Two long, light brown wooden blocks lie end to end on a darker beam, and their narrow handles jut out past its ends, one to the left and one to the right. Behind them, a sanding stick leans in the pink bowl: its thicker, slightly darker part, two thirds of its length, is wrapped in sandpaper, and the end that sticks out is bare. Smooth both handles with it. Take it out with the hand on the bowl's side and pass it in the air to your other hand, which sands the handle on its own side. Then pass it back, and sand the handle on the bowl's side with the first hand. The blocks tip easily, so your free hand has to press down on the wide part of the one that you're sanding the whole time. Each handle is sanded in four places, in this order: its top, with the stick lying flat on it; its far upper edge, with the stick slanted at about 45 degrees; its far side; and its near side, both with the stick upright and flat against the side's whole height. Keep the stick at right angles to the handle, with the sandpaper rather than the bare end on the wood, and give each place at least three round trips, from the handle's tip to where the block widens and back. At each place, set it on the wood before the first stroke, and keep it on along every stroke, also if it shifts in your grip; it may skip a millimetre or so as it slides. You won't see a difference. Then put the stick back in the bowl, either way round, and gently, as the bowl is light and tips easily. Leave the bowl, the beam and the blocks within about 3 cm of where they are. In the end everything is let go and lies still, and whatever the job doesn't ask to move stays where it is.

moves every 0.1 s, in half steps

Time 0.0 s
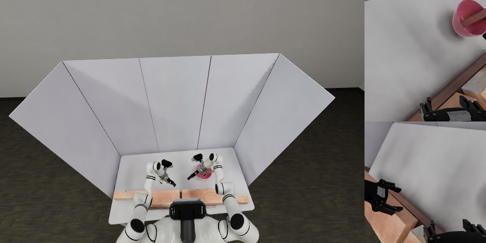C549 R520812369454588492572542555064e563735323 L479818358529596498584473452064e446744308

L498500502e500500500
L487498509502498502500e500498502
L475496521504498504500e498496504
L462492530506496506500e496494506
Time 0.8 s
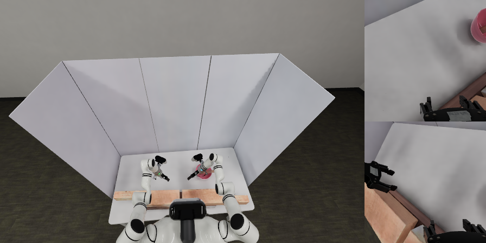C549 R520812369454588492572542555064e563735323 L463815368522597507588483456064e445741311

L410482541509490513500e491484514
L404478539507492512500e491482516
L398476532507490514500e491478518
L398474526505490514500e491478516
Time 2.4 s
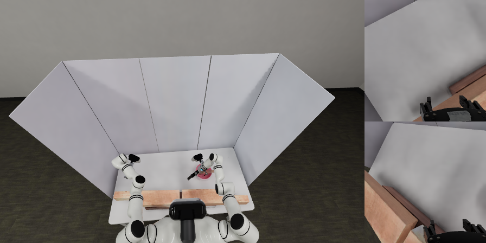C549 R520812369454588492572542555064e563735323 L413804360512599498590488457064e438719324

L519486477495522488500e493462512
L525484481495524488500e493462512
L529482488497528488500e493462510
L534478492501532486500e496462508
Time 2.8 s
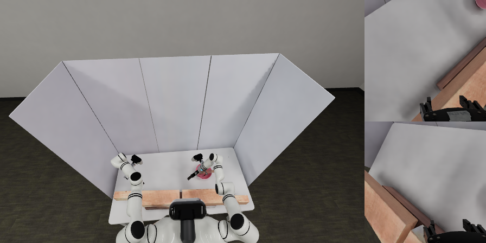C549 R520812369454588492572542555064e563735323 L420802356523597491577477441064e437712326

L536476496503532486500e498464508
L536474500503532488500e496464506
L536472506505532488500e496466504
L534470510509532488500e496466504
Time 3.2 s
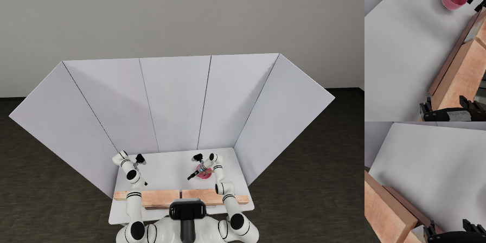C549 R520812369454588492572542555064e563735323 L429797355531594487558471424064e436705327

L531470512509532490500e498468504
L529470514508530492500e498470502
L527470516510530493500e498472502
L521470517512528493500e498474500
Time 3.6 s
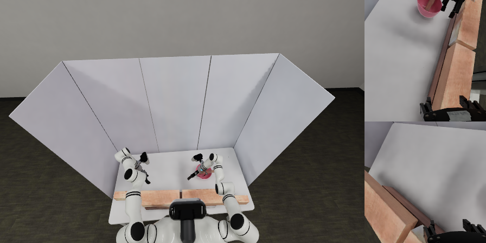C549 R520812369454588492572542555064e563735323 L437791357535593486536473411064e436699328

L519472519512526495500e498476500
L517474517510522495500e498480500
L513476517510520497500e498482500
L511480511508516496500e500482500
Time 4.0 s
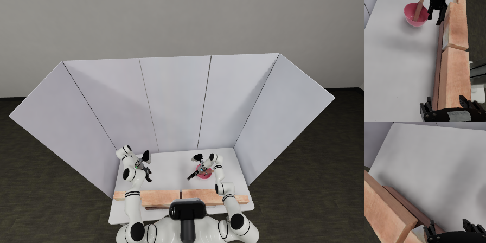C549 R520812369454588492572542555064e563735323 L441787360537592487520478404064e436696328

L507482510506512498500e500486500
L503488510506508500500e500490500
L504492506504506500500e502492500
L500496504e498498500
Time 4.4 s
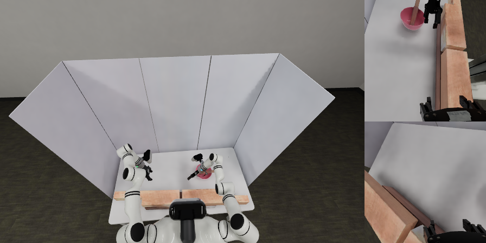C549 R520812369454588492572542555064e563735323 L442785361537592488515481403064e436694328

hold
hold
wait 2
R502498504e500500500
R505496516506498500500e498498502
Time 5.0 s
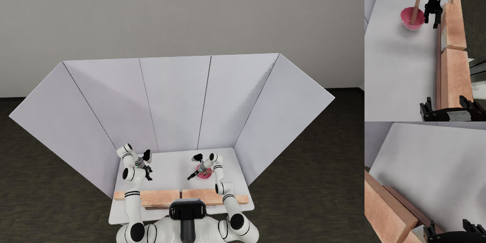C549 R520812369454588492572543555064e563734324 L442784362536592488514482403064e436694328

R510488537516494499500e496498502
R515484551522492495500e494496502
R521478561526490495500e492492506
R528474572530490494500e490488507
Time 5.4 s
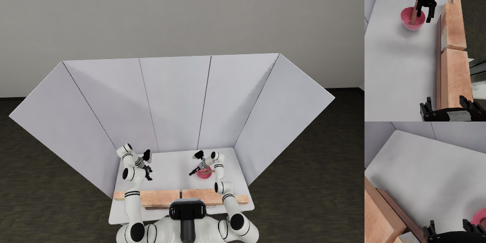C549 R524808381456589505568530566064e562733324 L442784362536592488514482403064e436694328

R540470580533488490500e490486507
R545466585535486488500e487482509
R557462585537488484500e487482509
R568462580535488480500e486484507
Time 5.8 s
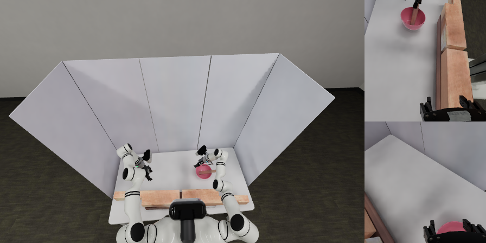C549 R535802398463590524563505578064e559730326 L442784362536592488514482403064e436694328

R574466570531486478500e485480509
R581468560527486475500e483476511
R587474549523488473500e483476509
R586482533520486473500e482478507
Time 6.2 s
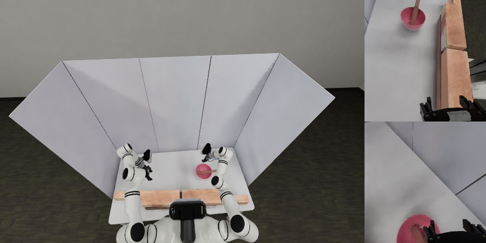C549 R552797409475589537552480583064e556726328 L442784362536592488514482403064e436694328

R583492517514486473500e482478507
R580500502508484470500e484478507
R571510488502482472500e484478505
R564516473497482474500e484478505
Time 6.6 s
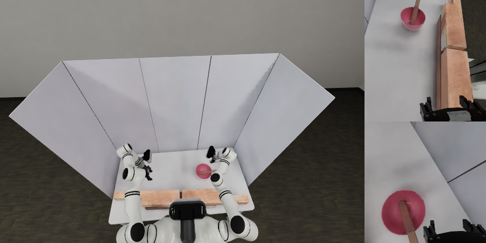C549 R568799407488592538536468588064e553721329 L442784362536592488514482403064e436694328

R554522463495478476500e482480503
R540526456491478479500e484480503
R529530449487478483500e488482503
R521526451487476485500e490482503
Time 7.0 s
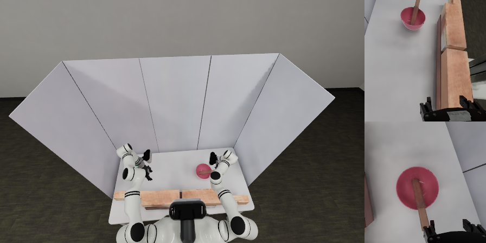C549 R575806396494596529515472595064e550718330 L442784362536592488514482403064e436694328

R515524453489478487500e488484501
R508520458490482491500e488486501
R504516464490484493500e492490502
R503512474492488496500e494492502
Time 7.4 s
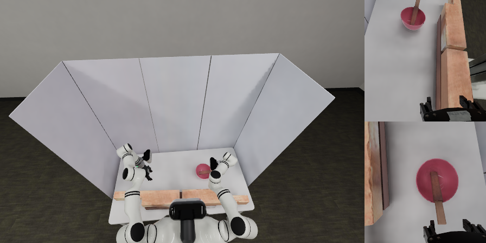C549 R576810388496598522502479598064e548715330 L442784362536592488514482403064e436694328

R503506486496494496500e496494500
Re496498500
hold
hold
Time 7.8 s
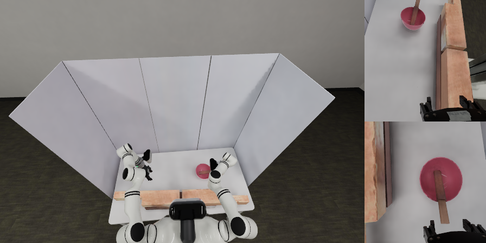C549 R577811386498598520499480598064e548715330 L442784362536592488514482403064e436693328

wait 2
R500510504500500500496 L502502494502500496500
R500520506 L503502486502500494500
R502526502500500500493 L503502486502500494500
R502526502500500500494 L505500490504500494500
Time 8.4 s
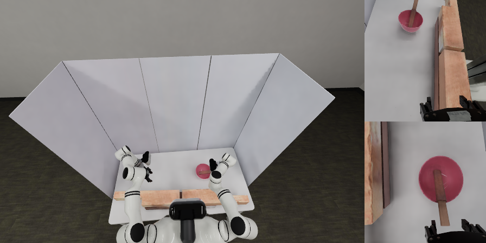C549 R577814387498598520499480598059e549716330 L442785359539591488513482403064e437691328

R500526504500500502492 L505502488504500494500
R500526504500500502495 L507502488504500494500
R504526504 L505502488504500494500
R502526504 L505500488504500492500
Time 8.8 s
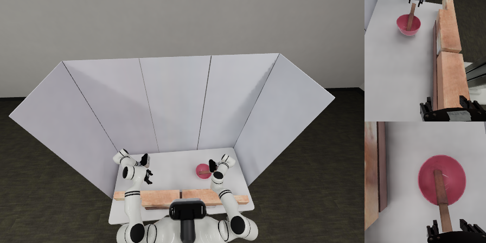C549 R576820389496598520499480598052e553719330 L444786355544589491511484402064e437688327

R504526502 L503500488504500492500
R504526502 L503502488502500494500
R506526504 L503502486502500494500
R506524504 L505502486504500494500
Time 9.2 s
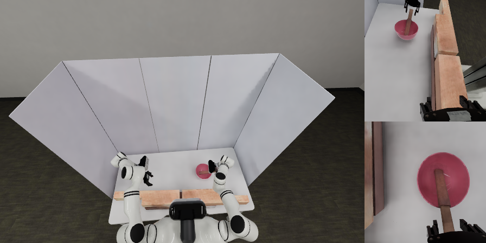C549 R576825390496598520499480598052e556722330 L444786352548587492510486402064e436687327

R506520502500500498493 L501502486504500494495
R504514500500500500493 L505500488504500494495
R502512500498500500486 L503500486502500494500
R504510500500500500489 L503500486502500492500
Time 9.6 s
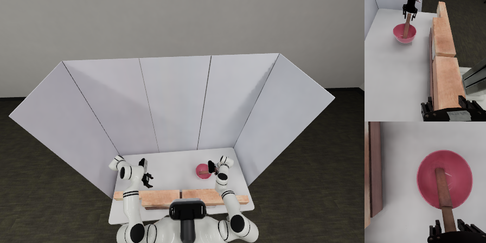C549 R576828390497598520498480598039e559724330 L445786349552585494509488401060e435686326

R506504500500500500460 L503500486504500492500
R504502498500502500464 L503500484504500494500
R502500500500500500478 L503500486502500494500
R500500500500500500478 L503498488502500494500
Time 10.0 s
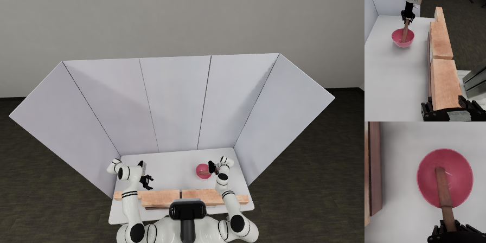C549 R576828390497598520499480598023e560724329 L446786346556583495507489401060e433685326

R500500500500500500478 L503498484504500494500
L503498484504500492500
L503498486502498494500
L503498484502498494500
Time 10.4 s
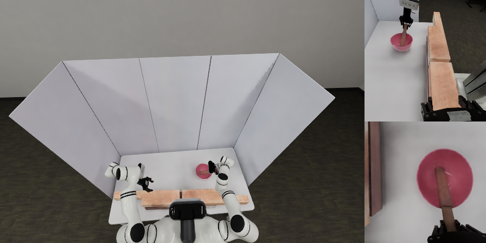C549 R576828390497598520499480598023e560724330 L447786342560580497507491401060e431685325

R504488500 L503496486504500494500
R506478500 L501496488502500494500
R500480502 L500498492
R498480502 L503496490502500496495
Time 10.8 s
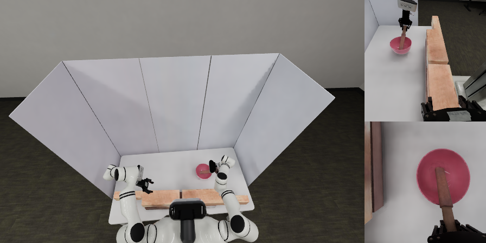C549 R578825390497598520499480598023e558722330 L447785340563577498506493400059e429684324

R500476500 L503494488504502494495
R498480502 L500496492
R498480504 L500496492500500496500
R498474502 L503492488502500494500
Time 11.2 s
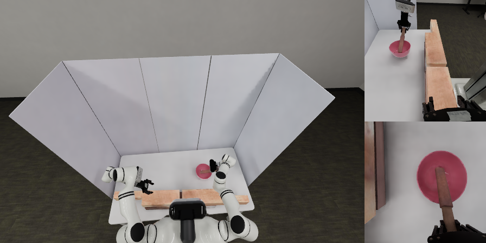C549 R578821389497598520499480598023e556720331 L448784338566575499505494400055e427684324

R500480504 L501496490
R498478504 L500494492502500496500
R500474502 L502490492502500494500
R498478504 L502492492
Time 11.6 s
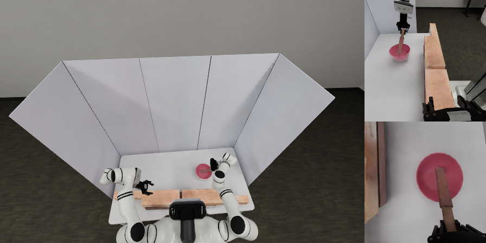C549 R578816390497598520499480598023e554718331 L448782336568573500505496400055e425684323

R498480504 L502494494502500496500
R498478502 L502490494502502494500
R498478502 L500490494
R498476502 L500490494502500496500
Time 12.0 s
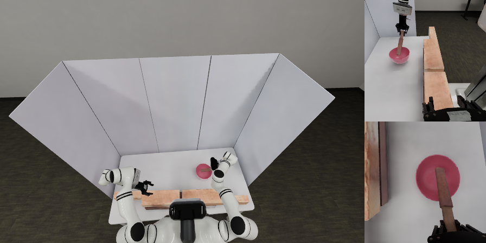C549 R578812389497598520499480598023e553716331 L448780335571571501504497400055e424684322

R498472502 L500486494504500494500
R500478504 L500490496
R500478504 L500490498502500496500
R500474502 L502486496502502494500
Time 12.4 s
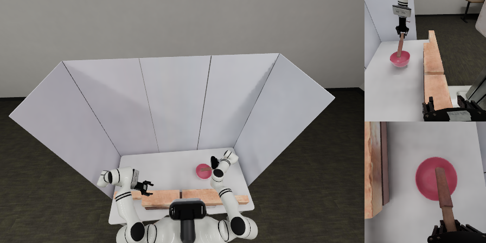C549 R578808389497598520499480598023e551713332 L449778334573568502504498400055e422683321

R500478504 L500492498
R500478502 L500492500502500496500
R502472500 L500486500502500494500
R500478504 L498490500
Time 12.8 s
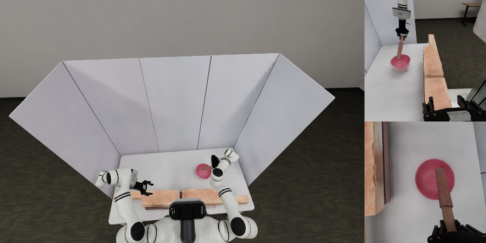C549 R578804389497598520499480598023e550711332 L449776334575566502504499400055e421683321

R500490504
hold
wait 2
R498498500e500498500
R488502495500500506490e500494500
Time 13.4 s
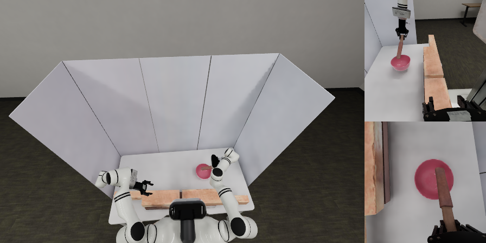C549 R578803389496598520499480598023e550710332 L449775334575566502504499400055e421683321

R475508489499502512490e498490502
R465508482501504516490e496486502
R451510475501504522490e494482502
R436512468499504526490e496478502
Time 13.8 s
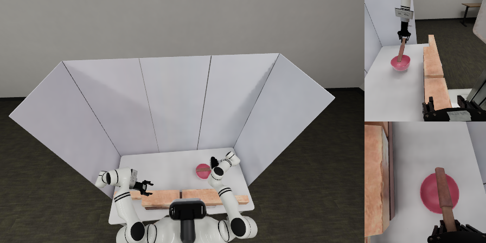C549 R568806384482596519504481598023e549707332 L449775334575566502504499400055e421683321

R422512460498504528490e494474502
R405512451496502532490e492472502
R391508442494502534490e492470502
R379500433494500534490e490468499
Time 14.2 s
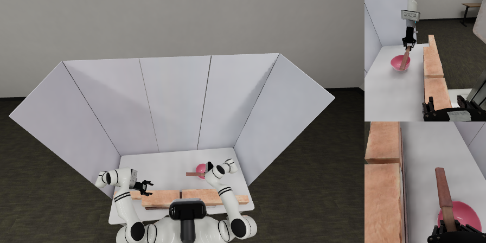C549 R545809372459590516509486599023e548702333 L449775334575566502504499400055e421683321

R368492425492496534490e490468497
R360482418492494534490e490470497
R362472414492492534490e492470498
R366462415492490532490e494474498
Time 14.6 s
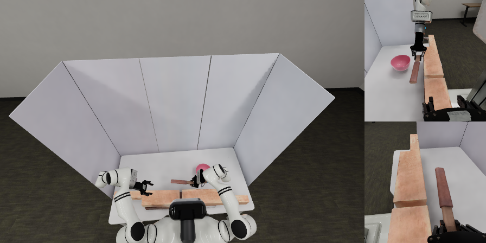C549 R515805353436577508505494600023e546696332 L449775334575566502504499400055e421683321

R378456417492490530490e494474498
R396454424493490526490e494478498
R417458435495490520490e496482498
R439466451497492514490e496486498
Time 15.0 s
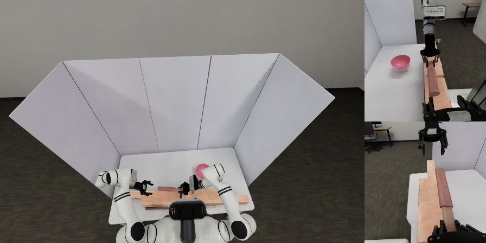C549 R494796338423564499498499600023e545692332 L449775334575566502504499400055e421683321

R465480472498496508490e498492498
R488492491e500498500
hold
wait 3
L508508500492498500500
